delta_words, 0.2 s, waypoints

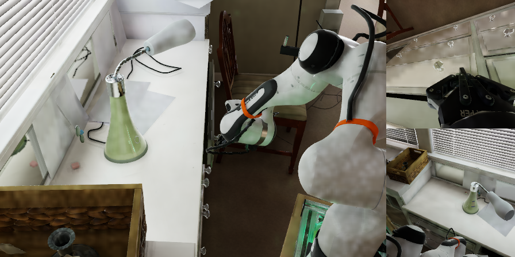R 98 938 1095, -40 87 31, -39 14 -91, 0. Camera 785, 0 62 79, 100 0 0

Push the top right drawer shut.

R left 40 down 2 away 8 tipaway 1 ccw 1 tipleft 3
